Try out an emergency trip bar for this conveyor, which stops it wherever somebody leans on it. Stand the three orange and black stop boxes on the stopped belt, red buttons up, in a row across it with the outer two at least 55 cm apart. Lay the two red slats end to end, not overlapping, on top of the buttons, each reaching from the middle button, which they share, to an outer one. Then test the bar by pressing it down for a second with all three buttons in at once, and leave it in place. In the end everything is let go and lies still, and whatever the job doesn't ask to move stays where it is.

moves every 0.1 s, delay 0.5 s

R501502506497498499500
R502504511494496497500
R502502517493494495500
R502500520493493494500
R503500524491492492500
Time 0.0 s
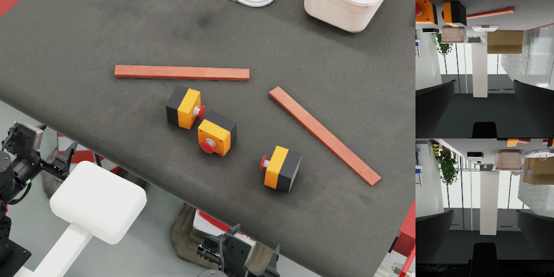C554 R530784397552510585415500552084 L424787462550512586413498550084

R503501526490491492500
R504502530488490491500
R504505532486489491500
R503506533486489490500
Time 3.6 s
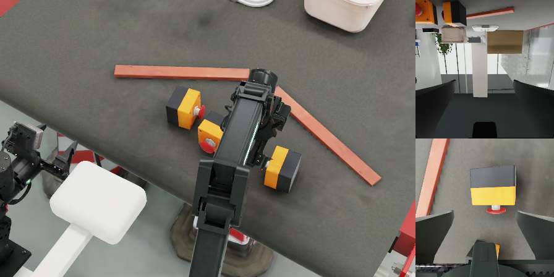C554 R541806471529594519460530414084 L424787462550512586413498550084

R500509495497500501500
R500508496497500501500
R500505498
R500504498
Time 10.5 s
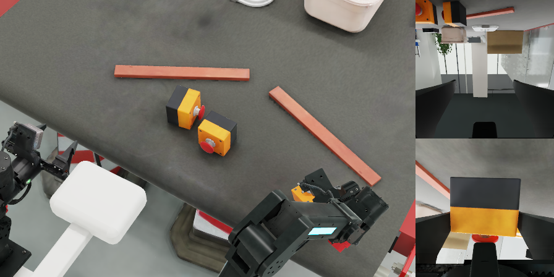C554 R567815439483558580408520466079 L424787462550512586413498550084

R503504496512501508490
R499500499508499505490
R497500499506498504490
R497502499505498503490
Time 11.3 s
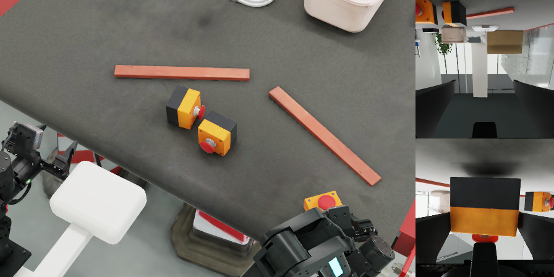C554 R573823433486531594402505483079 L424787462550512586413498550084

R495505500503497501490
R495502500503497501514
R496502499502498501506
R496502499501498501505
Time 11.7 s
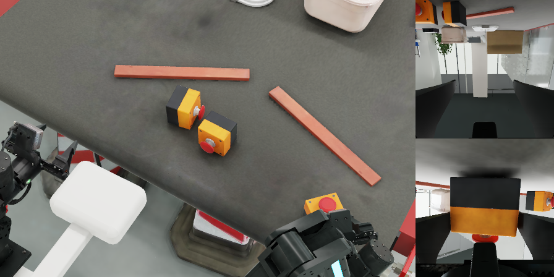C554 R574825432486530595401504484079 L424787462550512586413498550084

R495502499
R495502498
R495502498
R497502499
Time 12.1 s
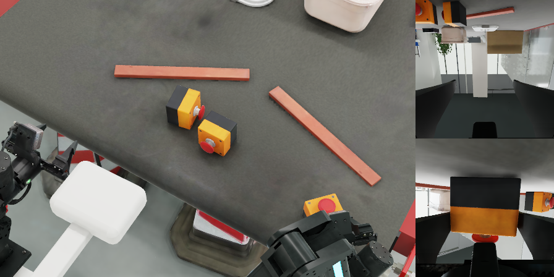C554 R574826433485528595402505483083 L424787462550512586413498550084

R498502499
R498501499
hold
hold
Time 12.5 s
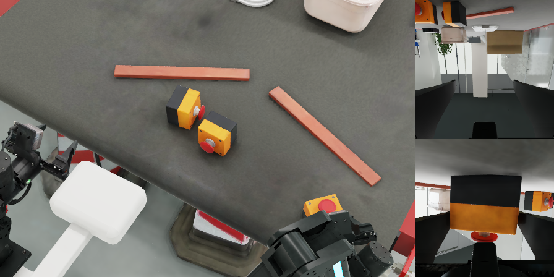C554 R573826433484527595402504482083 L424787462550512586413498550084

hold
hold
R500497499 L504490502497501501500
R501494499 L508480504494502501500
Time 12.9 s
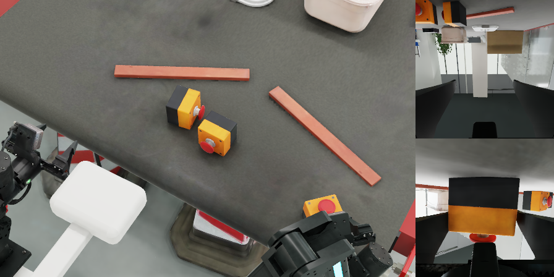C554 R572826432484527595402504482083 L424787462550512586413498550084

R501492498 L517467509494503500500
R501490498 L524463514494503499500
R502491498 L528470518495502499500
R502492499 L530474520496501498500
R502493499 L523479516498501498500
R502492499 L524481516499500498500
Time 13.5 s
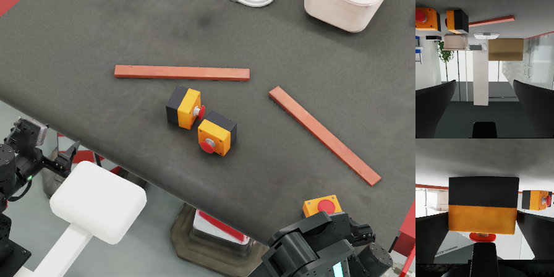C554 R572825432483527595402503481083 L427785463551522583415500553084

R502491498 L530484517499501498500
R502491498 L531485517499501498500
R502491498 L532488517499500498500
R502491498 L535491517499500498500
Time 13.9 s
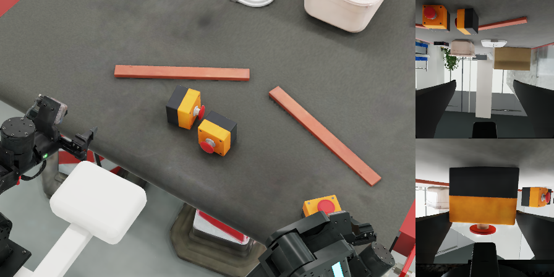C554 R572823431483527595402503481083 L437781469553532578417503555084

R502490498 L537494516499500498500
R502490498 L537496515499500498500
R502491498 L538499513499501498500
R502491498 L538501512499501499500
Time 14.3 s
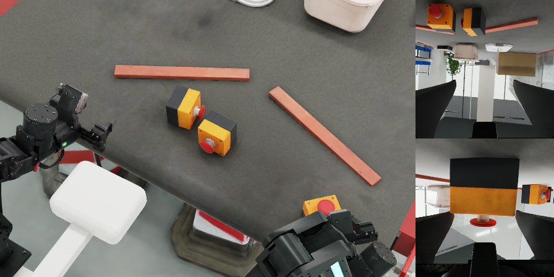C554 R572821431483527595402503481083 L448781473554537576418504557084

R502494499 L525496509
R502493498 L524497508
R502492498 L531502509501499498500
R502490498 L535506508500500499500
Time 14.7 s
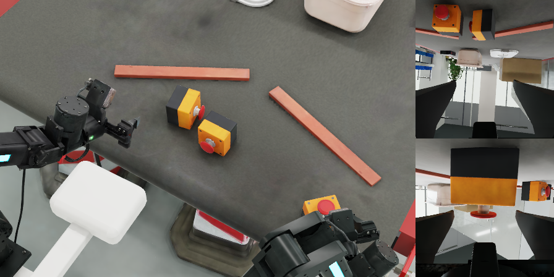C554 R572818430483527595402503481083 L462786477555542572419505558084

R501489497500502500500 L534507507500500499500
R500489495 L534509506500500499500
R501491496 L526504505
R499493496499503499500 L524504505500500498500
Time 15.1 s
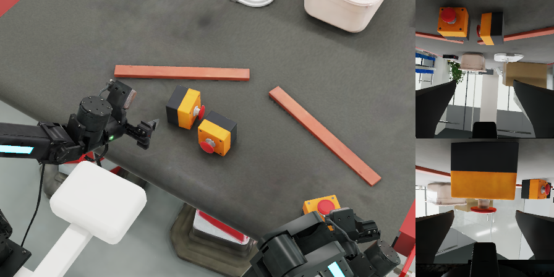C554 R573816429483527595402503481083 L471791478555545571419505559084

R496494495499503500500 L528507505
R499495496499503499500 L529511503500500499500
R501496497499503499500 L526510502500500499500
R501497497499504499500 L522507504
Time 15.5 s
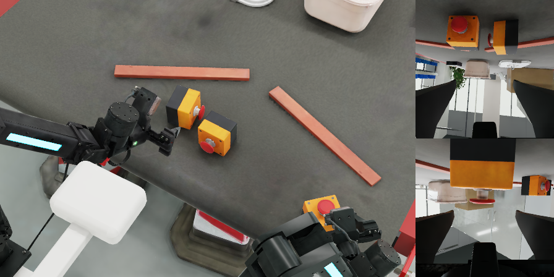C554 R572813428484527595402503482083 L481798478554548569420504560084

R501497497499504499500 L521506503500500498500
R502497497499503498500 L519505504
R502497497499503498500 L518504503501500499500
R503498498499503498500 L513500504
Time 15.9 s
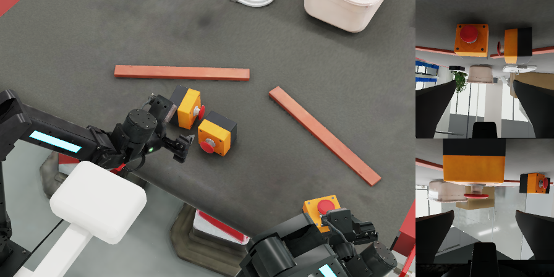C554 R570812426485527595401502484083 L489805478554550567421504561084

R503498499499502498500 L512498504
R503497499 L512499504501500498500
R502498499499503499500 L511499504
R502498498499503499500 L511498504
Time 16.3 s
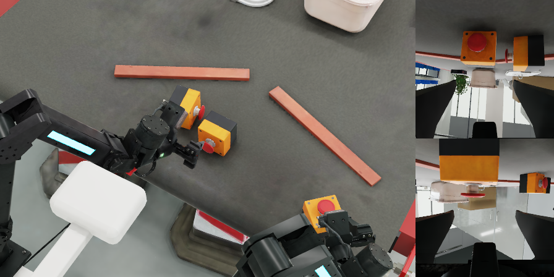C554 R568811425487528595401502486083 L494810477554552566421504561084

R502497498500503499500 L513498504500500498500
R503497498 L512499503
R502497498499503499500 L511500503
R501496498499503499500 L511501505500500499500
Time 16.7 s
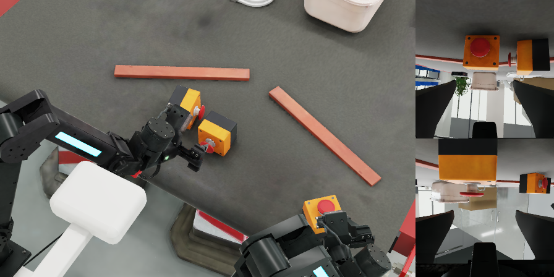C554 R568811424488528595401502487083 L496812477554552566421504562084

R502496498499503499500 L511499505
R503497499 L509497504
R504498500 L507496503
R505498500 L507495503
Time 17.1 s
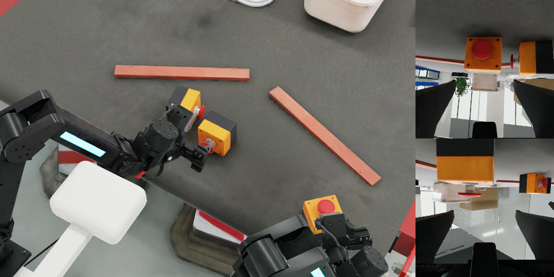C554 R567811423489528595401501488083 L498814478554553566421504561084

R505498500 L507495503
R504498500 L505497502
R503499500 L503499501
hold
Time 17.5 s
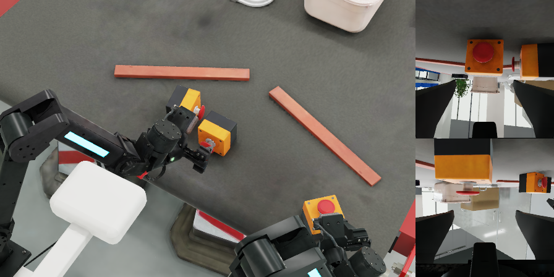C554 R566810423490528595401501489083 L499815478554553565421504561084

hold
hold
hold
L503507505
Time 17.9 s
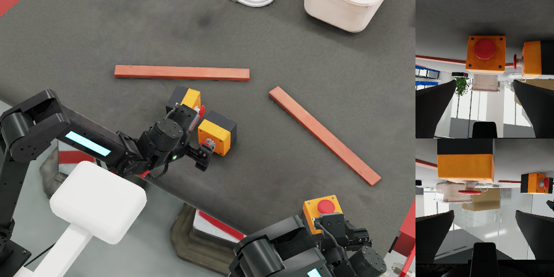C554 R567810422491529595401502490083 L500813479554552566421505561084

L506514510499501501500
L507517513
L508516514
L508512511
L508509510
L507505508
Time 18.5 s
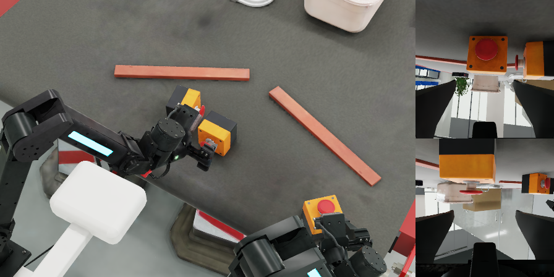C554 R567810422492529595400502491083 L502816480555553565422505562084

L507504507
L507506510502498501500
L507507513502496502500
L506511517503492505500
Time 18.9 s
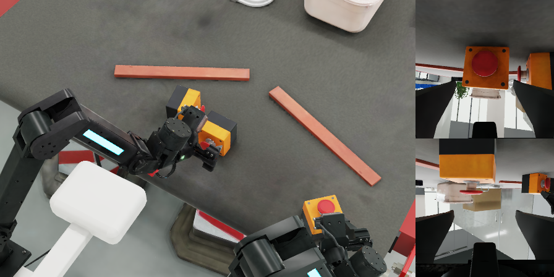C554 R567810422492529595400502491083 L505822484554554564422505562084

L506513519504489507500
L502510511503492506474
L497505504501496503474
L498502501500499501482
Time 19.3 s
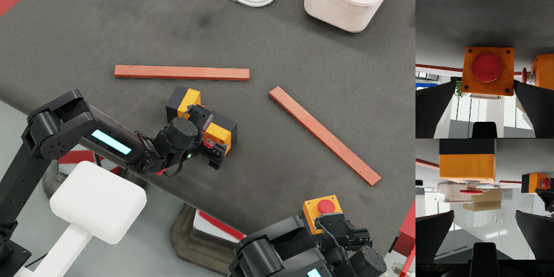C554 R567810422492529595400502491083 L508824488553553566420504560084

L498502501500499501482
L498502501500499501482
L497495500
L496489500
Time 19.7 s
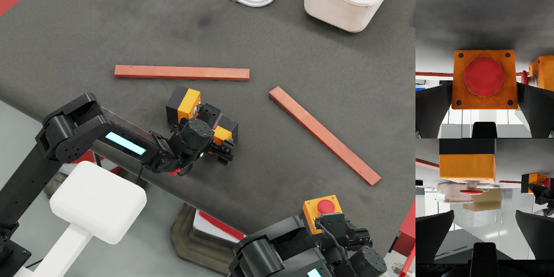C554 R567810422492529595400502491083 L511827492544553572416498554077

L493474497
L491459496
L496466499502499498490
L499483501502499498490
L499497500
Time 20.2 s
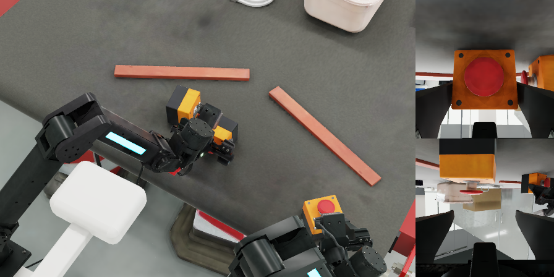C554 R567810422492529595400502491083 L510827492543555572416497553077

L499497501
L500496501
L500495501
L501495502
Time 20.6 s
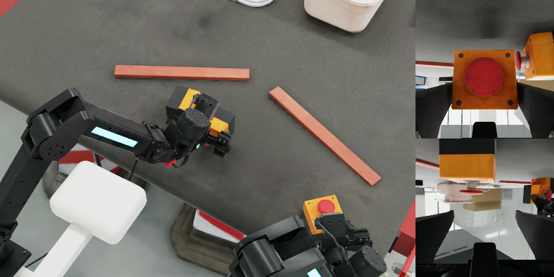C554 R567810422492529595400502491083 L508817491543554572416497553077

L501496501
L501496501
L500497501
L500498500
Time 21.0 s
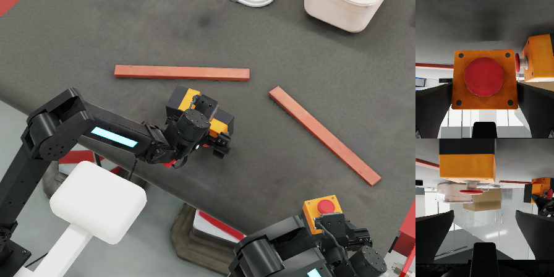C554 R567810422492529595400502491083 L508818491543555572415496553077

hold
hold
hold
hold
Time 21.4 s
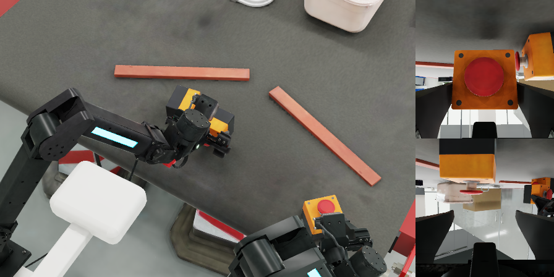C554 R567810422492529595400502491083 L508817491543554572415497553077

L500501499495497499490
L499502497490494498490
L499503496486491497490
L499503494483490497490
L499505493481490497490
L498507492481490497490
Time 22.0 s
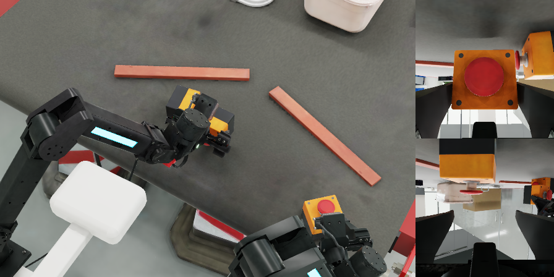C554 R567810422492529595400502491083 L508817491543555572415498552077

L497509492481490497490
L496510493480490498490
L496510493480490498490
L495509492480489498490
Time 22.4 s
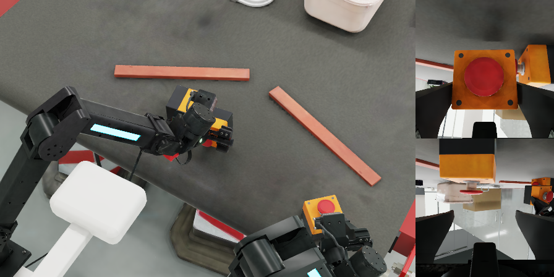C554 R567810422492529595400502491083 L508817489536566566409510540077

L495509491480489499490
L495509491480490499490
L495509491480490498490
L495508491479489498490
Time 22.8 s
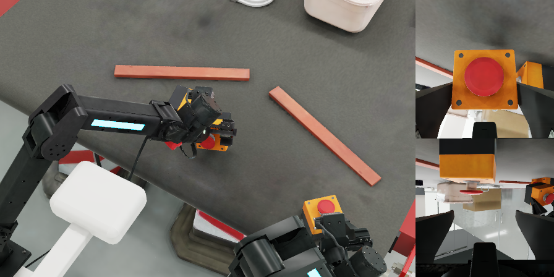C554 R567810422492529595400502491083 L507818487532578554405522524077

L495508491479490499490
L495508490479490499490
L494508489479490499490
L494508488479490499490
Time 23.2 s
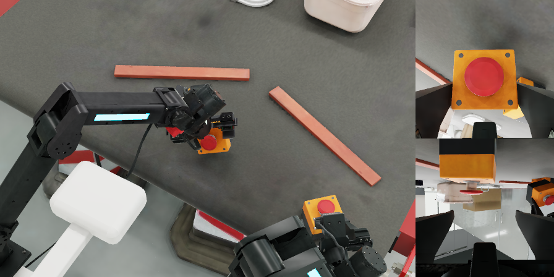C554 R567810422492529595400502491083 L507819485529587540404529505077

L495507488479490498490
L495507489479490498490
L495507489479490499490
L495507488479490499490
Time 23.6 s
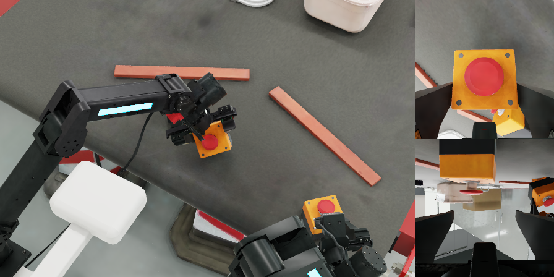C554 R567810422492529595400502491083 L506820483528593522406532484077

L494507487479490499490
L495506486478490498490
L496506487478489498490
L496506487478489498490
